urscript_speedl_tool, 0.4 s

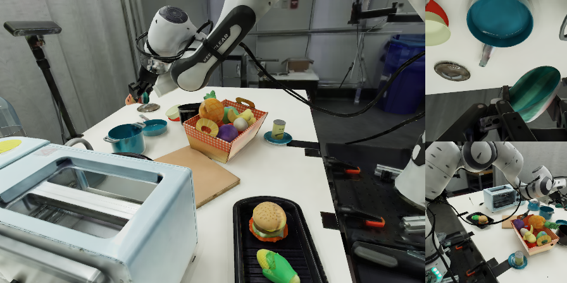R -263 268 818, -49 75 45, -60 9 -80, 43. Camera 431, -2 49 87, 100 4 0

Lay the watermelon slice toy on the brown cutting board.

speedl(in_tool([0.067, 0.047, -0.084, 0.05, 0.00, 0.06]), a=5)
rq_move(246)
